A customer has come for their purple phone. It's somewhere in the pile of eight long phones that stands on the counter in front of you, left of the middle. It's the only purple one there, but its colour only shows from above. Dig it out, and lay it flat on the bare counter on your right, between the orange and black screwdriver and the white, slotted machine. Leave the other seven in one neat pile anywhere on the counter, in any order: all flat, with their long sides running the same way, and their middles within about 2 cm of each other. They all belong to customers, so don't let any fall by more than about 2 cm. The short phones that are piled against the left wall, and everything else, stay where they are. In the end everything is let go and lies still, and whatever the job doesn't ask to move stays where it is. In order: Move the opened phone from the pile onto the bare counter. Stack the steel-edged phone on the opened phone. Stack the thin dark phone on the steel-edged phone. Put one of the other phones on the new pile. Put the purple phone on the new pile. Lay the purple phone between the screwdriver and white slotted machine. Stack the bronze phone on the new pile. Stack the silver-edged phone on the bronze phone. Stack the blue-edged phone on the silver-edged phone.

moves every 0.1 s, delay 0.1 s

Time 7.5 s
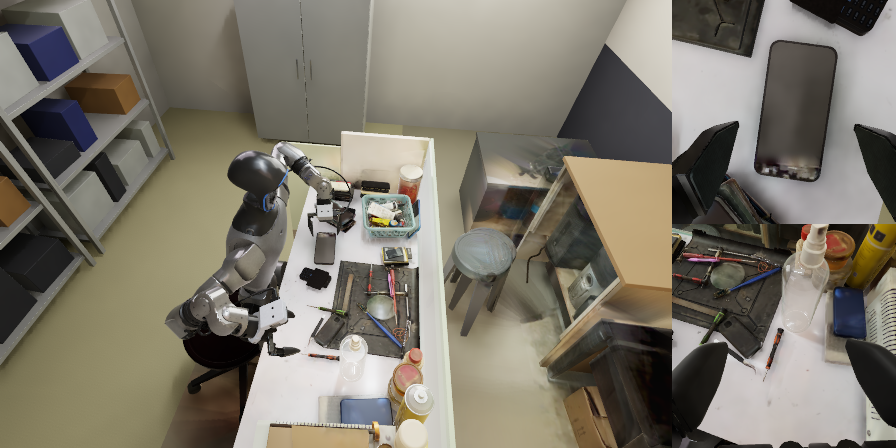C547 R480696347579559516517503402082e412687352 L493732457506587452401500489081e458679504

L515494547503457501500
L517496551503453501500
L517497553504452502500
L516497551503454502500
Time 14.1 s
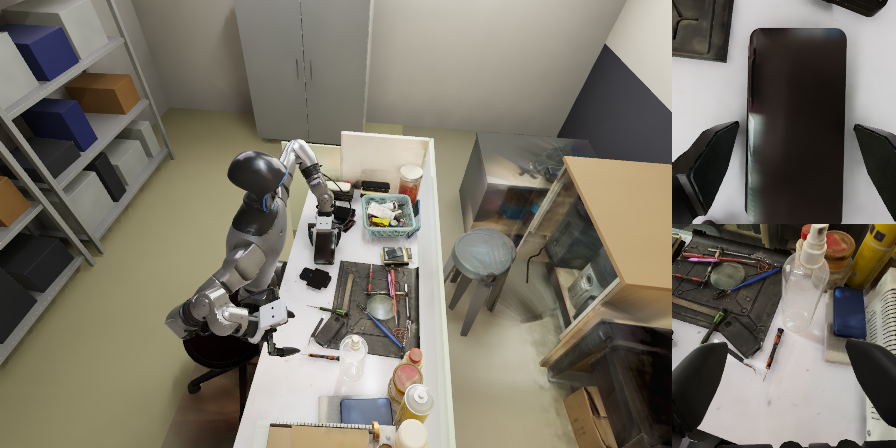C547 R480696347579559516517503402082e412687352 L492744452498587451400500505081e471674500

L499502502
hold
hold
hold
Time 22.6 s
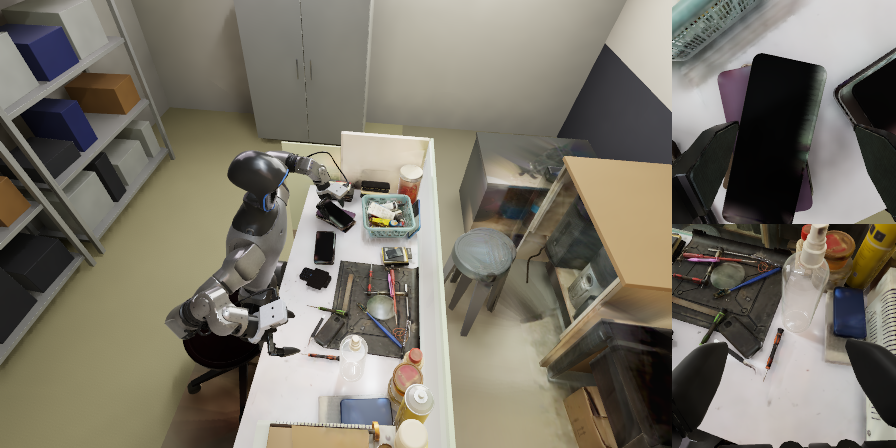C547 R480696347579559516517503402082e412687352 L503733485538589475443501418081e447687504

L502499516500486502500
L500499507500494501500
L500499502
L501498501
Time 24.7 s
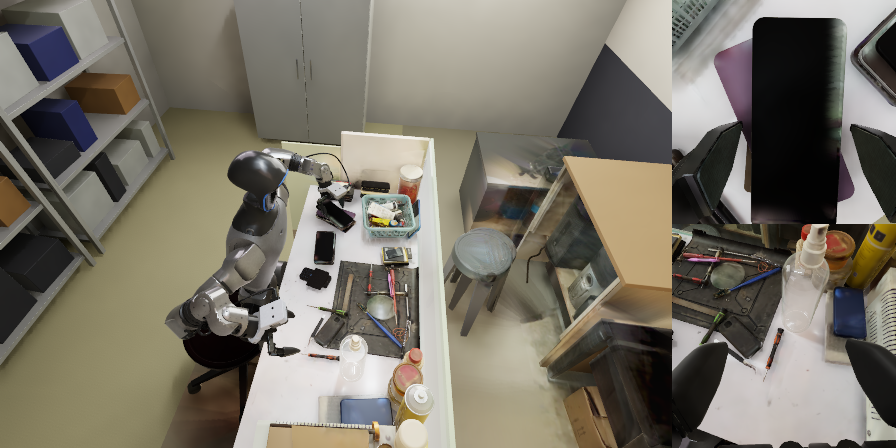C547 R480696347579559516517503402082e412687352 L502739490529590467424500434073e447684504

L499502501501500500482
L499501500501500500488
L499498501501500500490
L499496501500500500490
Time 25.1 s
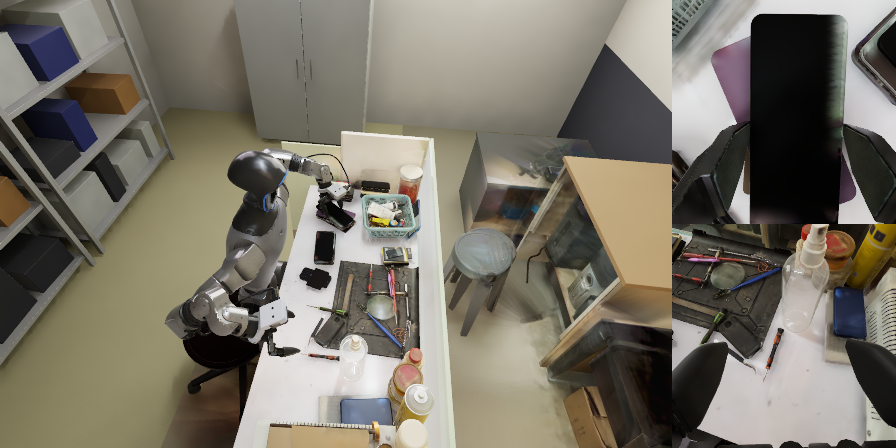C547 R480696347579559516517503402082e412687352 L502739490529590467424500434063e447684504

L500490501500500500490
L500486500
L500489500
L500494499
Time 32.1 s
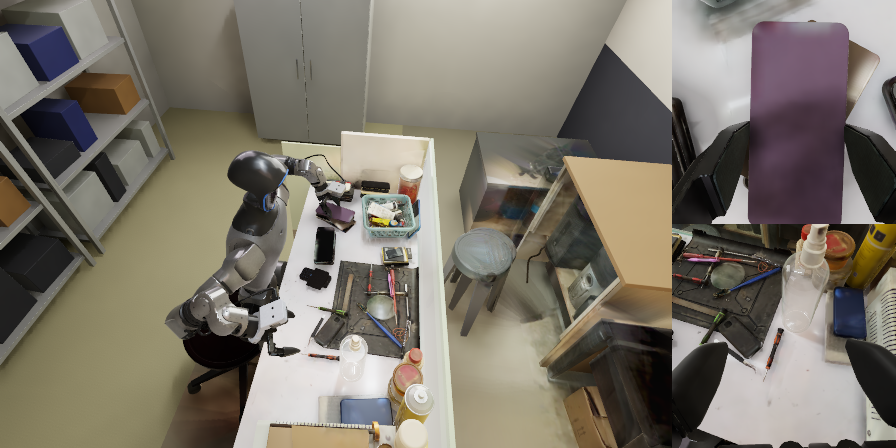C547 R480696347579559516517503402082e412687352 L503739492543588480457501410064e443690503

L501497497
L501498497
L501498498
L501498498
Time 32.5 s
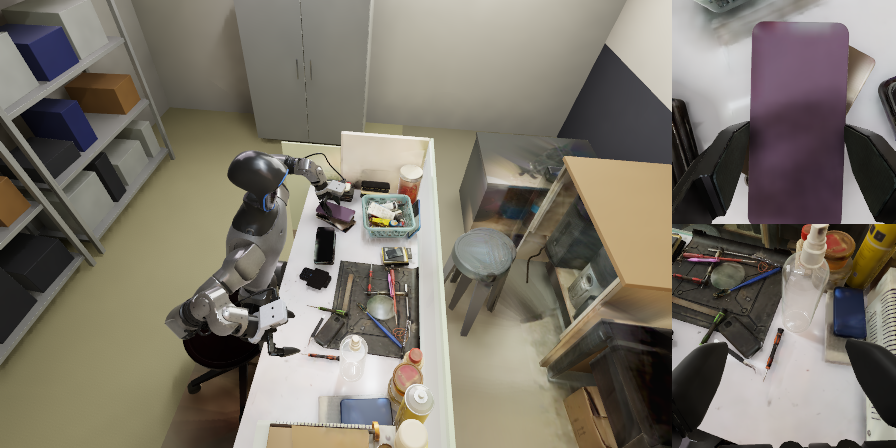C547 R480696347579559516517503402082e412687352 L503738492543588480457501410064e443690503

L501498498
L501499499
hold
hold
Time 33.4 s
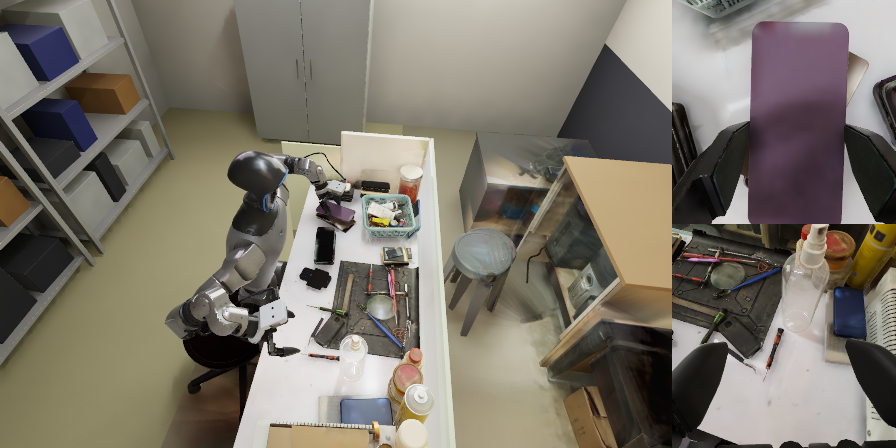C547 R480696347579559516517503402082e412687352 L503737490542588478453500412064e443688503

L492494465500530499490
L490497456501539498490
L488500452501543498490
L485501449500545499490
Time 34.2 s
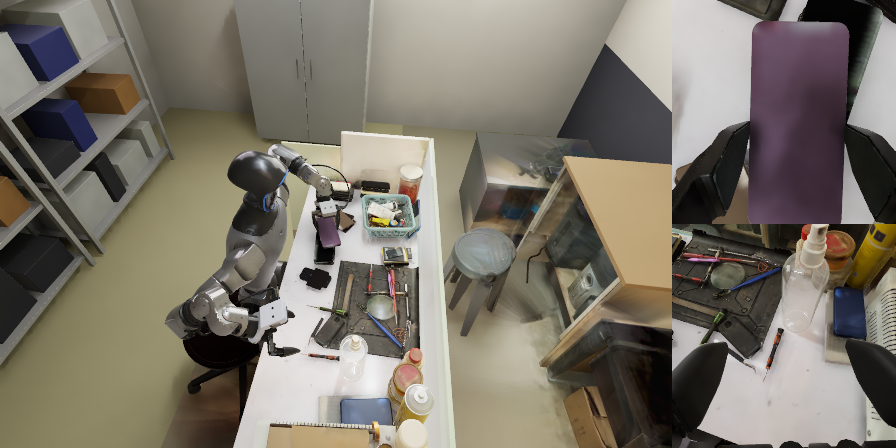C547 R480696347579559516517503402082e412687352 L495735460509588453402501482064e456681504

L491510478499519501490
L495510490499508501490
L499508496
L500506500
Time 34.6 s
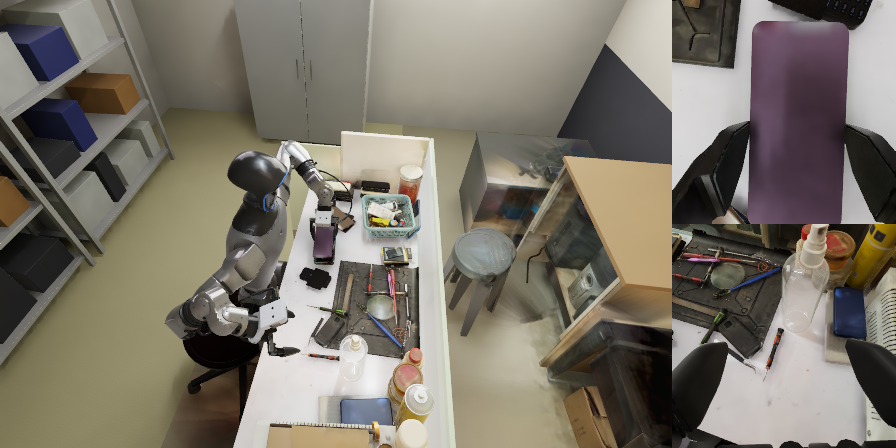C547 R480696347579559516517503402082e412687352 L492737453497588452400500506064e465677502

L500504500
L500502501500499499519
L500501501500499500519
L500501501500499500513
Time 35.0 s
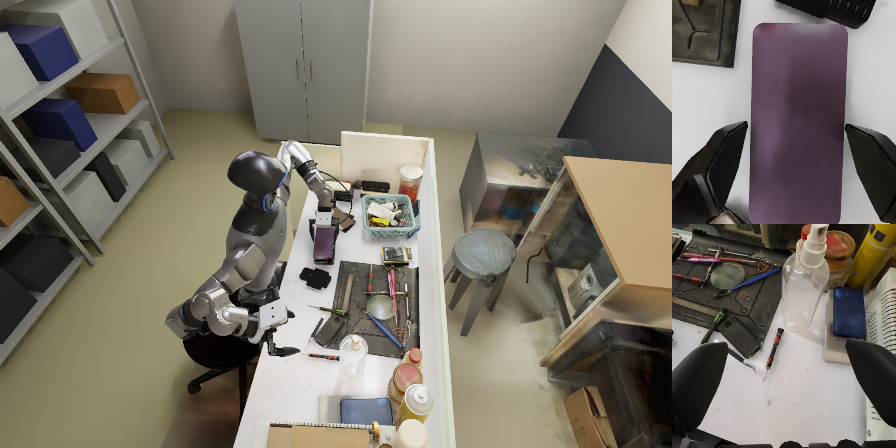C547 R480696347579559516517503402082e412687352 L492738453497587452400500505074e466677502

hold
hold
hold
hold
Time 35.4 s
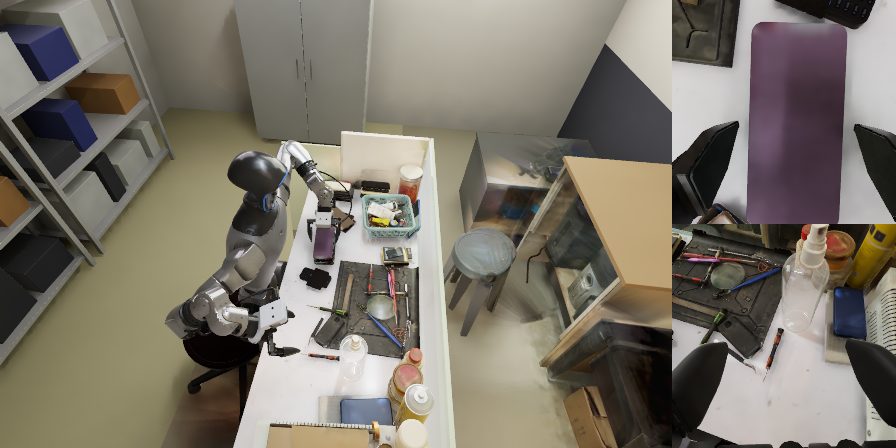C547 R480696347579559516517503402082e412688352 L491738453497587452400500505081e466677502

hold
R504503510500496498500 L501491503500498500500
R507507520500491496500 L502481505500496500500
R513515540503483495500 L506480518501486499500
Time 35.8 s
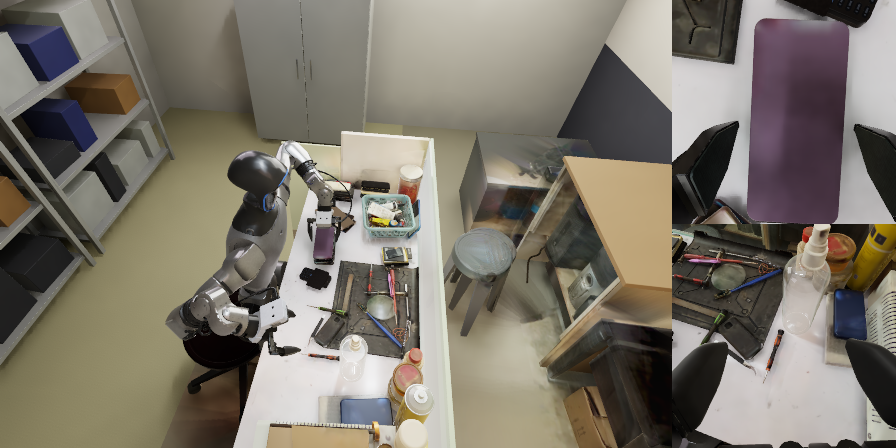C547 R480696349580557517520503402082e413689352 L492737454498587452400499502081e463678503

R517520553506477494500 L509485531502476499500
R521524566509472494500e509520498 L512492545503464500500
R522527571510470494500e513518496 L515496552504460501500
R522527575512468495500 L516498556503456502500
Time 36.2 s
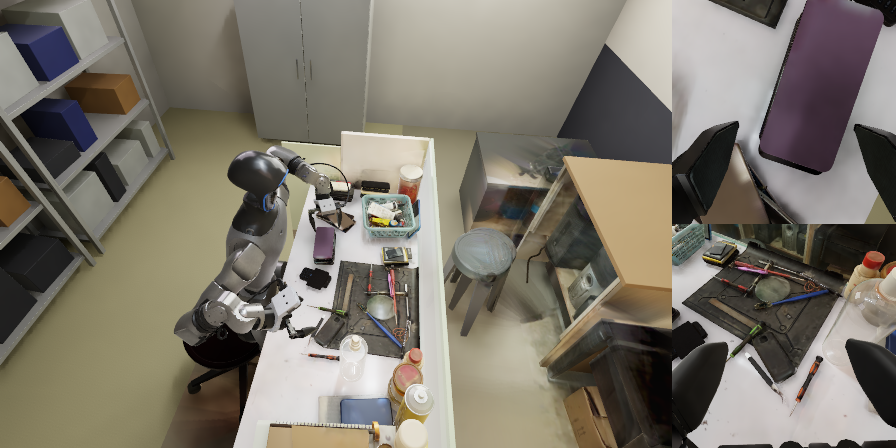C547 R487703366577549542545505411082e416696351 L496733465515588455405501470081e452683504

R521526575512469495500 L516499557502455502500
R517528574508470499500 L514501553501458502500
R513529576505470502500 L512502548501462502500
R505530577497470506500 L508509532500474501500
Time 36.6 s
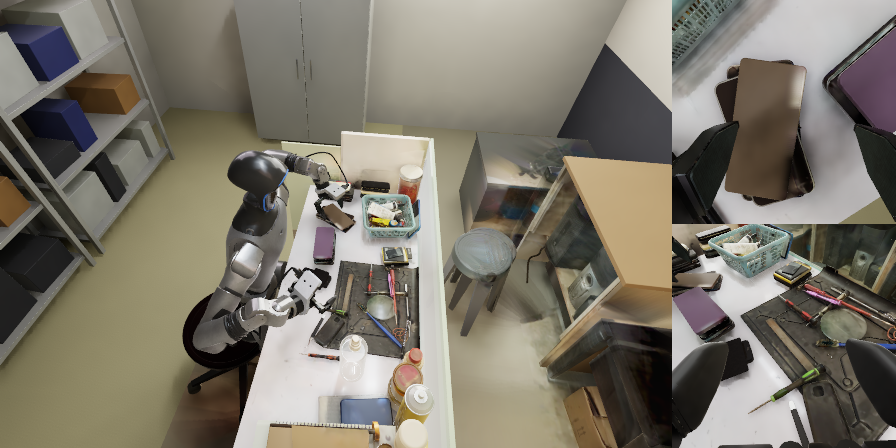C547 R495710392558537573575510435082e430701348 L501733485533590471433501426081e446686504

R500532576491472509500 L503516519500485501500
R490535574482474512500 L499514507500494502500
R481539573475475515500 L499507502
R476541567467476512500
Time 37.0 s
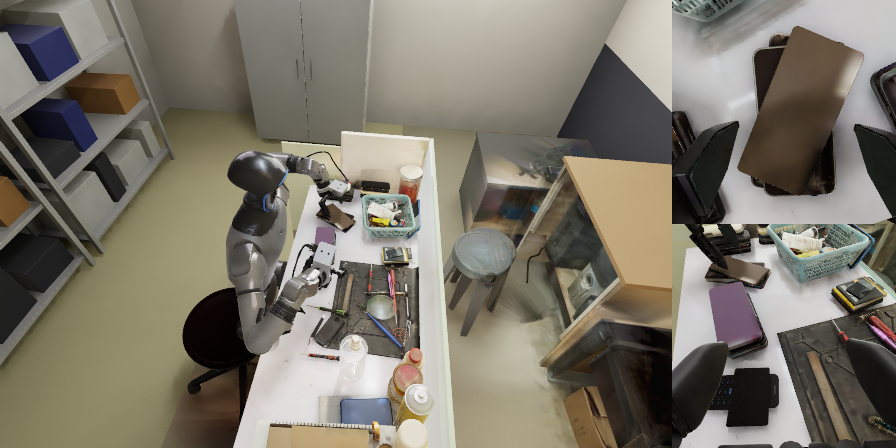C547 R499715421530546584593505464082e462702350 L503737491537590478448501415081e446689503

R477539561462478508500
R483535553465482503500
R488532548469485501500
R497527534481492500500
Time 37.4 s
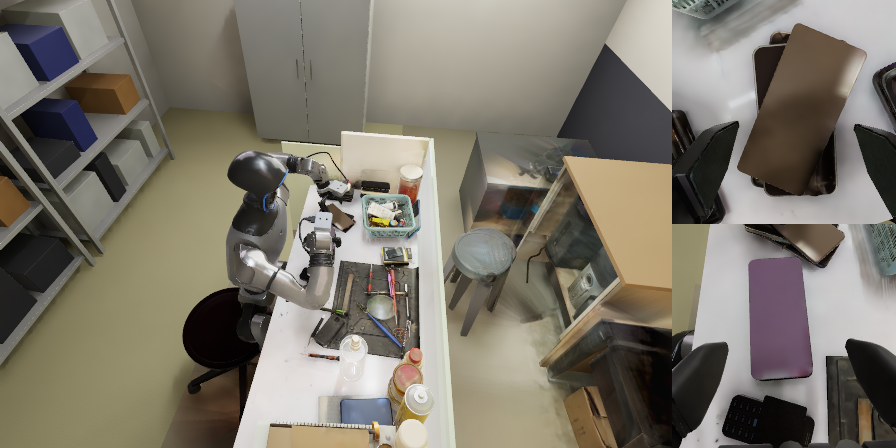C547 R491725445504576565600503490082e490696377 L503738491537590478448501414081e446689503

R503522525490498498500e503490534
R507512511496501497500e501494512
R504502507499500497500
R502498503
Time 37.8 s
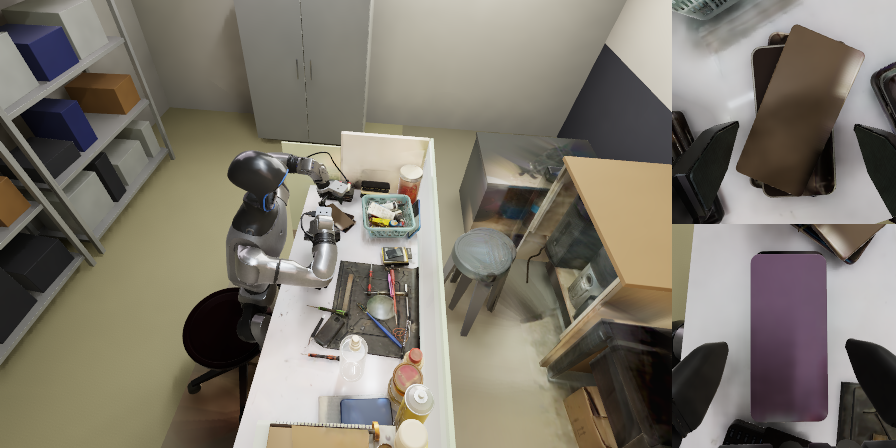C547 R491732453501584554600503494082e492693390 L503738491537590478448500415081e446689503

R501496503501498498500
R501496503501498497500
R501495502501499497500
R501496502
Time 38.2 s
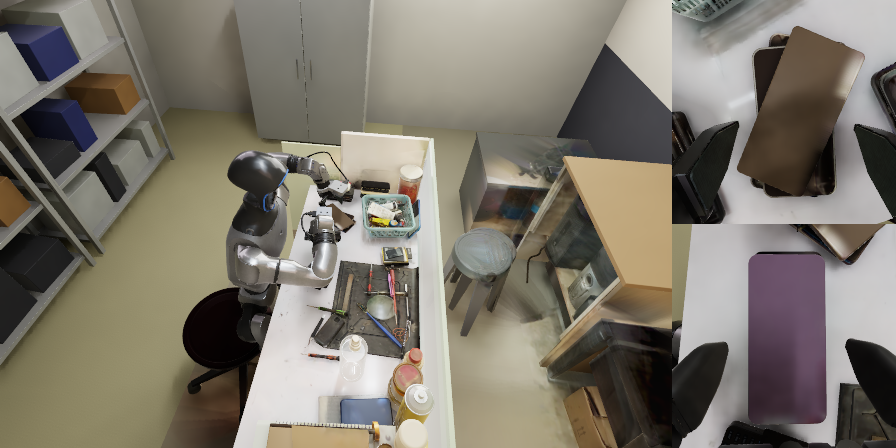C547 R491732453502584554600502494082e492693390 L503737491537590478448501415081e446689503

R499497501
R499498501
R498499501
hold
hold
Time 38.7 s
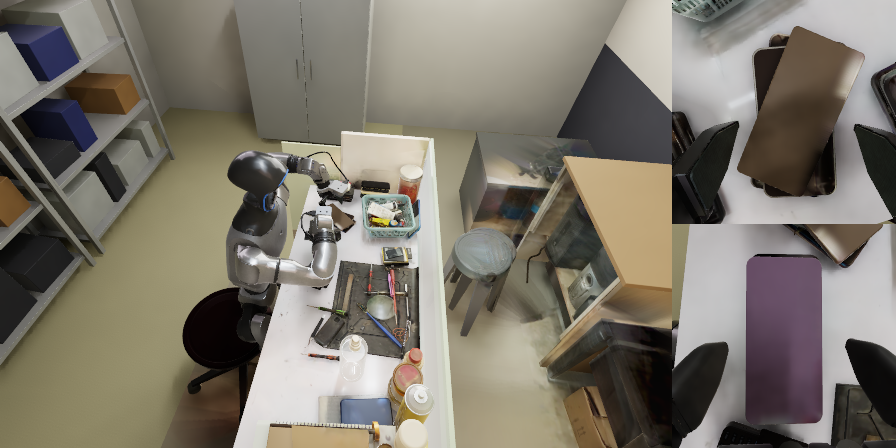C547 R492732453503584555600500494082e492692390 L503737491537590478448501415081e446689503

hold
hold
R500506502500500500495 L501502499499509499494
R500513505500501500495 L502504497498517498494
R502518504 L502507497499525497500
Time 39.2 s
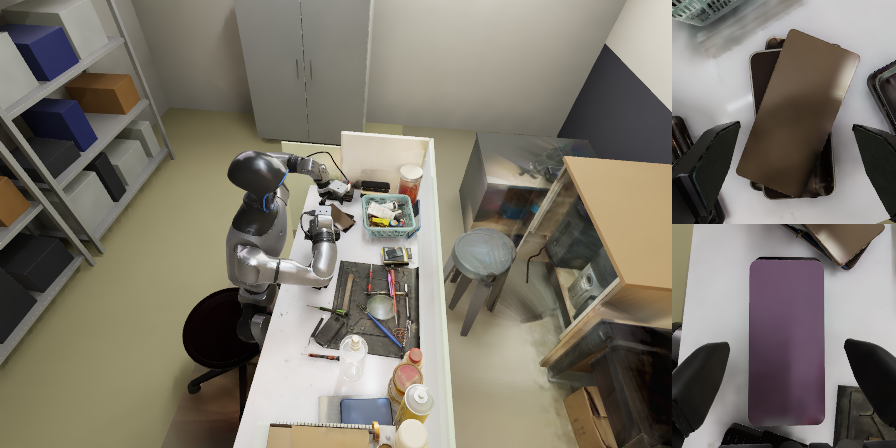C547 R491732454502583555600501495079e492693391 L503737491537590475444500417078e446688504

R504518501 L502509496498528496500
R504514499 L501513498499522498500
R502511499 L499516499499514499500
R502508499499501499487 L498514499500507500500
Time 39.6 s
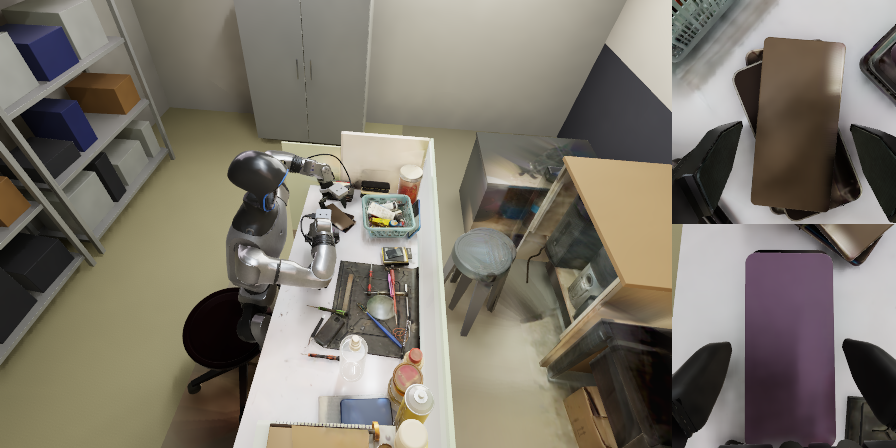C547 R491737455502583556600501494077e492696391 L504740490531588463424500435076e448687504

R502505499499501500487 L498512500
R502503499499501500481 L498507500501501501489
R501503499499500500487 L499504500500501500489
R501500498499500499490 L500502500500501500482
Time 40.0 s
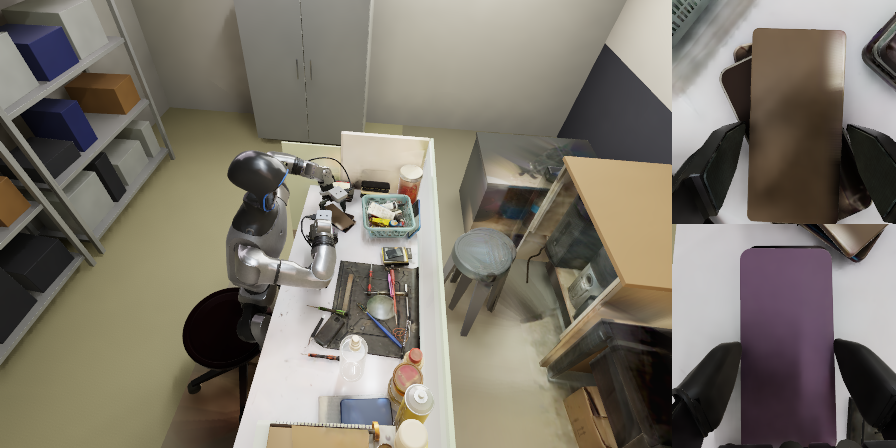C547 R491738455503583555600501493064e491696391 L504744490530587462421500438069e449688504

R501497498499500499490 L500501500500501500487
R501492499499500499490 L499498500501500500490
R500487499 L499496500501500500490
R499489501 L500490500501500500490
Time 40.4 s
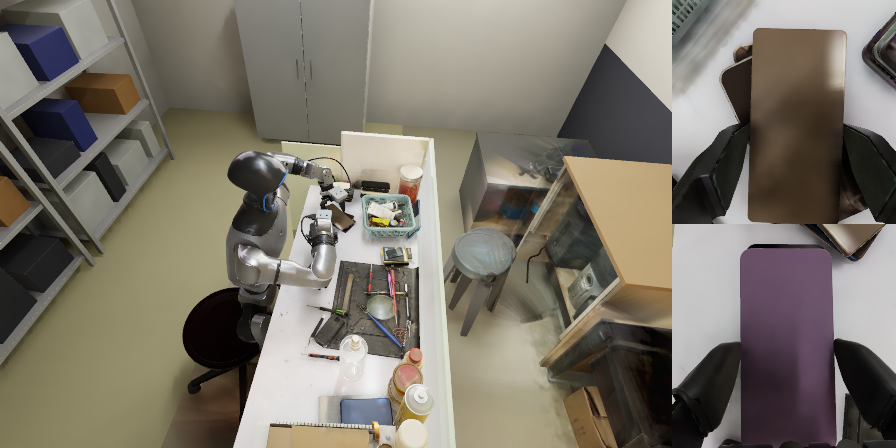C547 R492737455504584554600500493064e492695391 L504743490529588462421500439064e449688504

R499494501 L502486500
R500498500 L502488499
R501498500 L502493498
R501498500 L501497497
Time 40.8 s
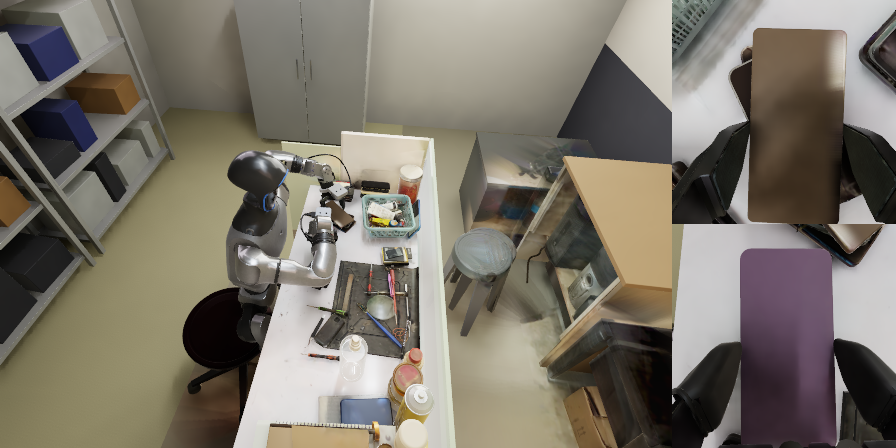C547 R491735455503584554600500493064e492694392 L504740490530588464421501438064e448687504

L501498498
L501498498
L501498499
hold
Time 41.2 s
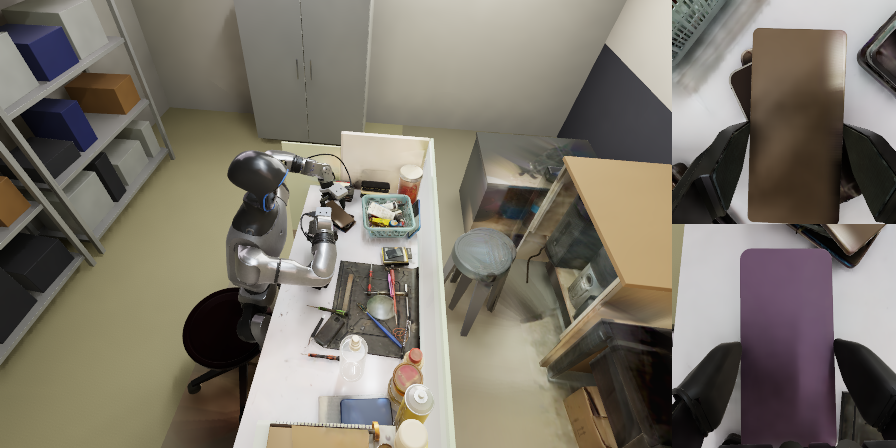C547 R491734455503584555600500493064e492694392 L504740490530588463421501438064e448687504

hold
hold
hold
R499494490501501501490
R499487480
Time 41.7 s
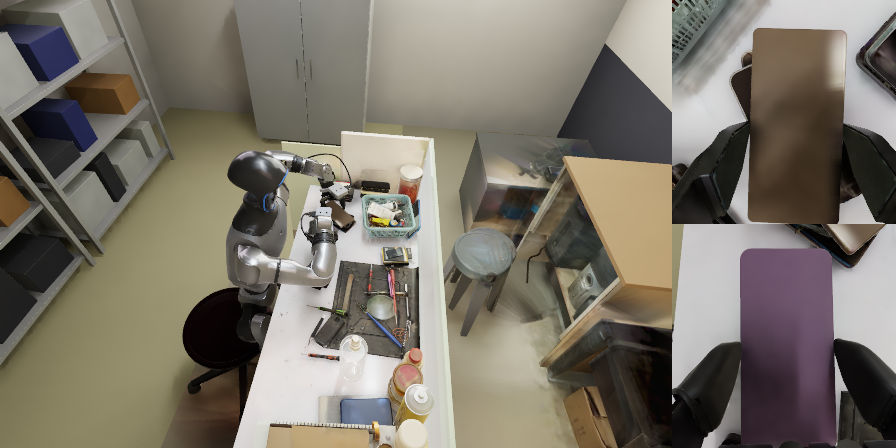C547 R492734454504584555600500493064e492694390 L504740490530588463421501438064e448686504

R498482463510507504490 L499492498500501500490
R495480453519512508490 L499484496500502500490
R496478443528519508490 L495483482500510500490
R495473444533520505490 L492487470500516499490
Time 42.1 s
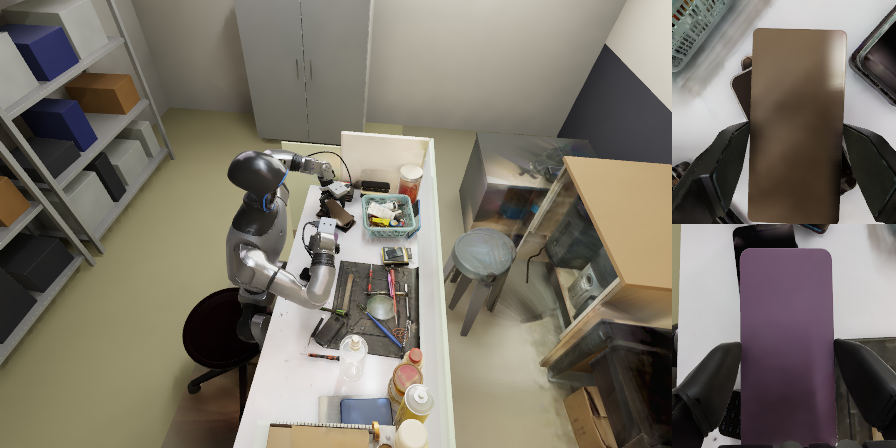C547 R493730438507576564597510478064e485698372 L503737489529588462420501440064e448685504

R497471443533523501490 L487493456499524499490
R503468442532526496490 L484497449500528500490
R502470439526527493490 L482500445500531500490
R503471435520528489490e394485494 L480502445500530501490
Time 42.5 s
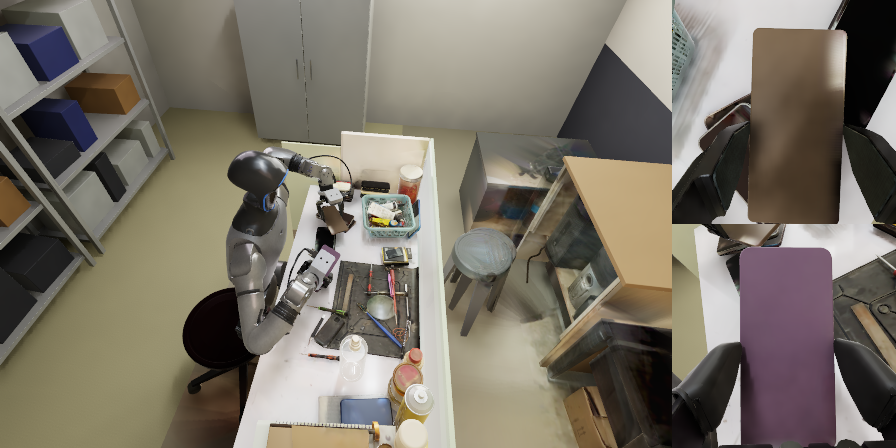C547 R490725415526551582581534453064e453704348 L499734473517588455406501466064e451683504

R501476432508527487490e410486513 L481504450500527501490
R499484427497528488490 L482505455499524501490
R491496426485526495490 L486510470499515501490
R485505428480525501490 L490514481499509501490
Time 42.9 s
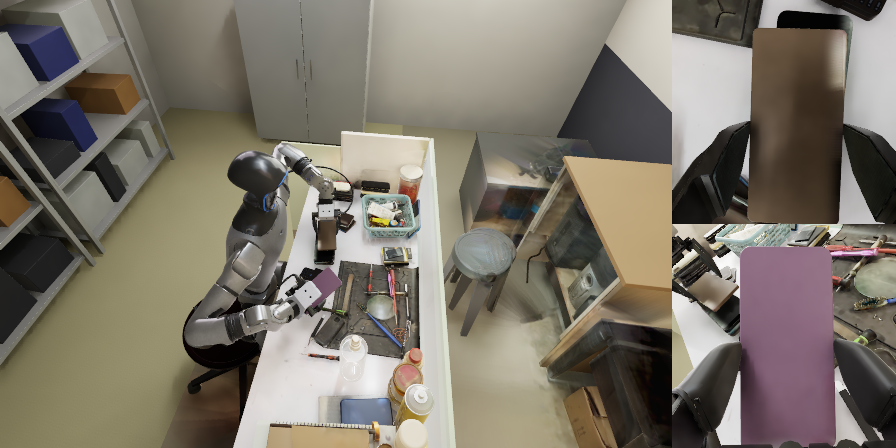C547 R489721390559540570561536429064e420698350 L494734457501588453400501500064e460680504

R480513429478525508490 L494513492499503502490
R478516429479526513490 L497510496
R476518429481527517490 L499506500
R475519428482528519490 L499504500
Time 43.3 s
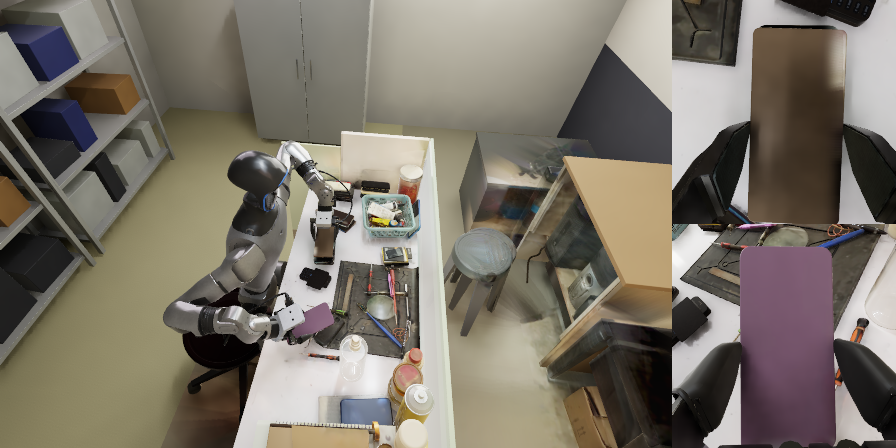C547 R482724366572559538532520408064e408693357 L492738453497588452400500506064e466677502

R474521429485529520490 L499502500500499500519
R473522430487529521490 L499502500500499500519
R476531445491524518490 L499502500500499500513
R479540460495519515490 L499502500
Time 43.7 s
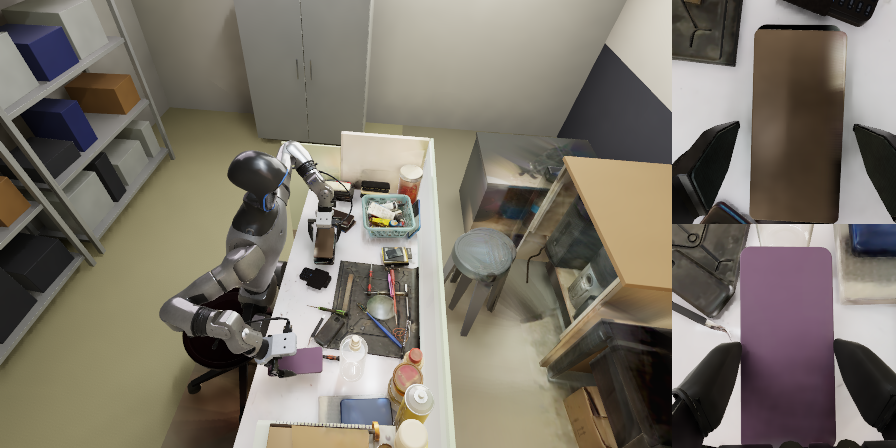C547 R475731339562578499494503400064e408690356 L492739453498588452400501505081e466677502

R484543480498510510490 L498501500
R488540489498505508490
R491528496498501505490
R492520499499501504490
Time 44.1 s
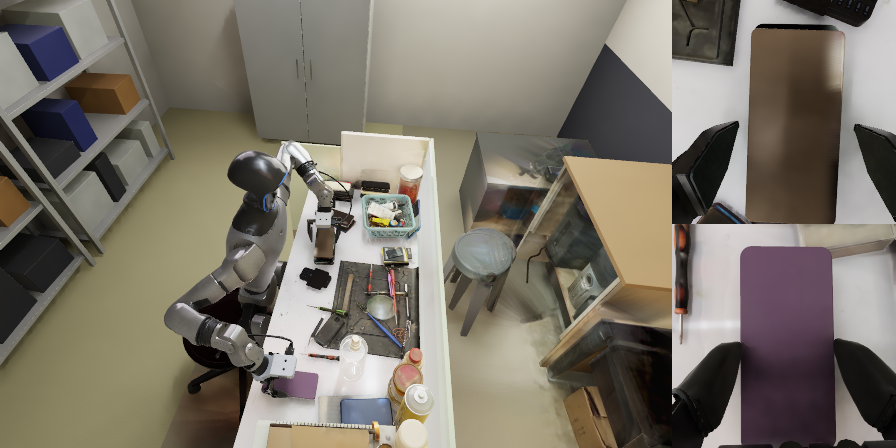C547 R472742335557582493485502401064e410692355 L492739453498588452400500505081e466677502

R492512499499500503490
R493509499
R493506499499500503519
R493505500500500503519
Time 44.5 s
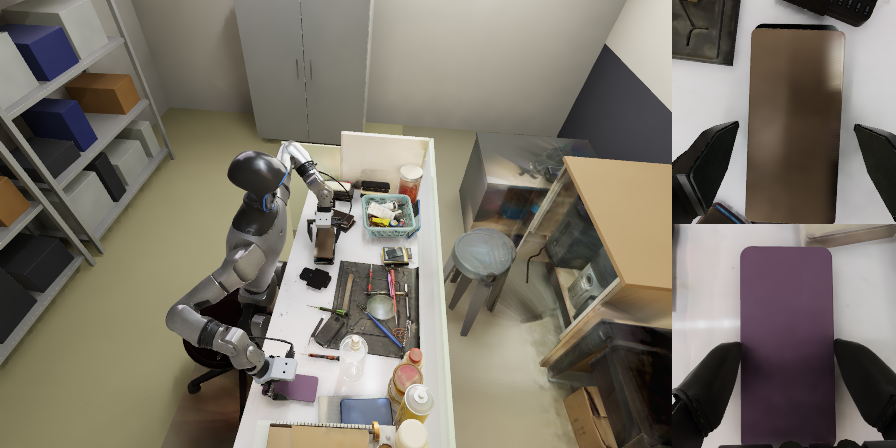C547 R472745334556582493485501401066e410693355 L492739453498588452400500505081e466677502

R493504500500500503512
R493505500500500503500
R494504500
R496503500
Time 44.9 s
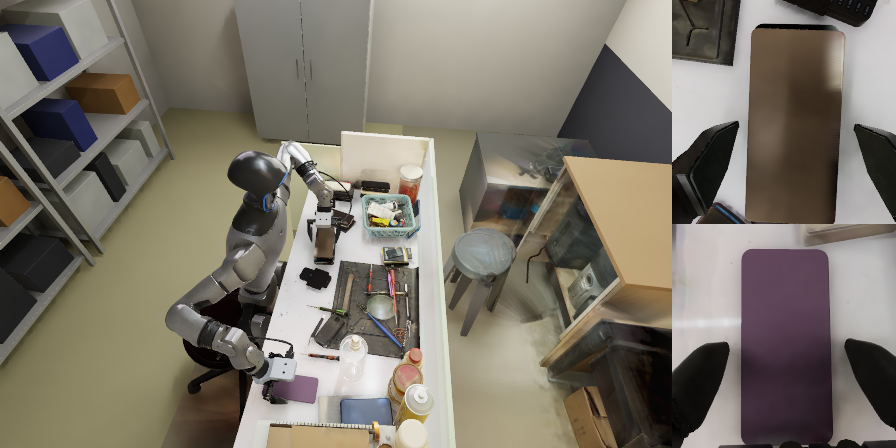C547 R471745334556583492485501401081e410693355 L492739453498588452400500504081e466678502

R497501500
hold
hold
hold
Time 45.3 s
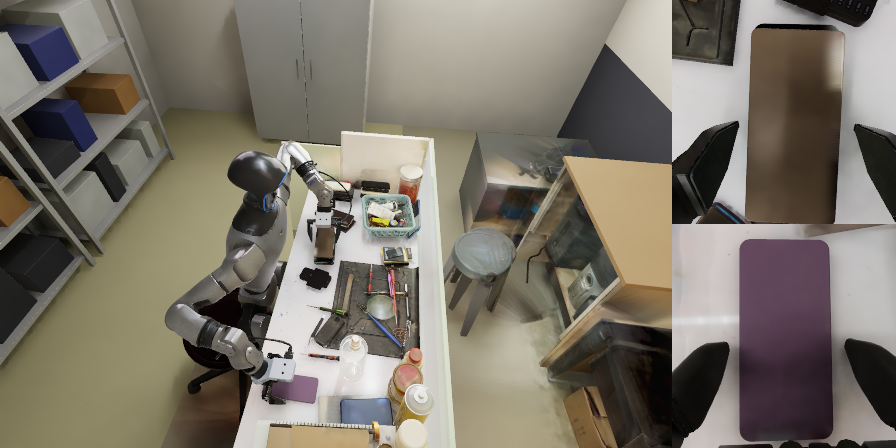C547 R470746334554584493485501401081e410693355 L492739453498588452400500504081e465678503

hold
R500490500 L501491503500499500500
R500480500 L502482505500497500500
R502463504500499498500 L508481519501488499500
R504450508500497495500 L512487532502479499500
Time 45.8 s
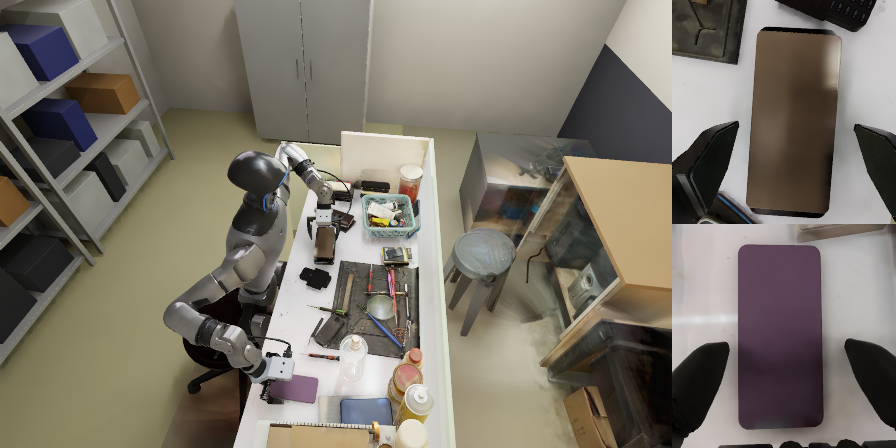C547 R470742334554584491485500401081e409691356 L492735454500587451400500500081e461680503

R505445512500495491500 L516494546503469500500
R506445514500494488500 L519497554504465500500
R505457512500495489500 L520498559505462501500
R504467510500496491500 L520498560504461501500
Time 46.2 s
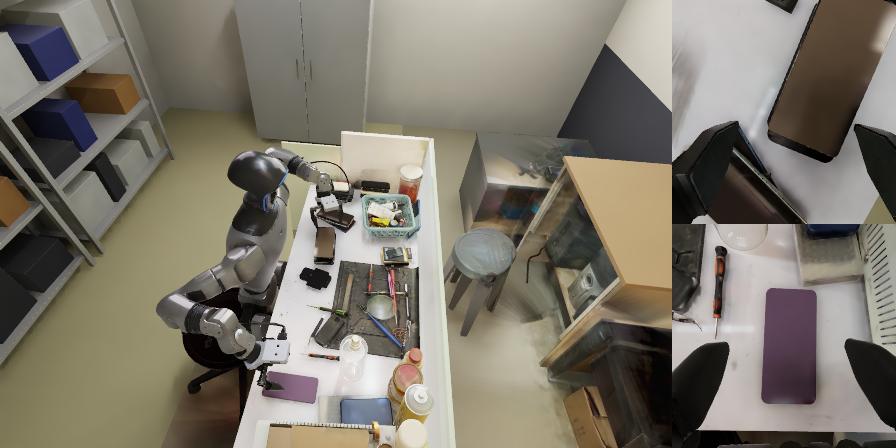C547 R471725337562578494490500400081e406686358 L497733469517588456407500464081e451684504

R502482506500498495500 L517502553503465501500
R501492503 L514505546502469501500
R500498501 L509513530501480501500
L503520517500489501500
